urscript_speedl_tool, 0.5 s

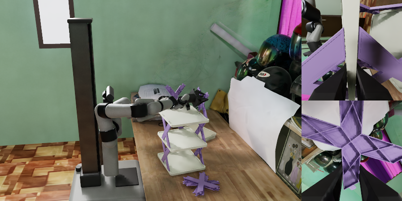R 344 601 1699, 92 11 38, -25 -59 77, 31. L 170 733 1829, 30 17 -94, -5 99 16, 15. Base. Camera 1079, 0 34 94, 100 0 0

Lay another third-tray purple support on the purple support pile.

speedl(in_tool([-0.004, 0.002, 0.000, 0.03, 0.05, 0.00]), a=5) # right
rq_move(255) # right
speedl(in_tool([0.000, 0.002, 0.000, -0.03, 0.00, 0.00]), a=5) # left
rq_move(255) # left
set_base([0.000, 0.000, 0.000])
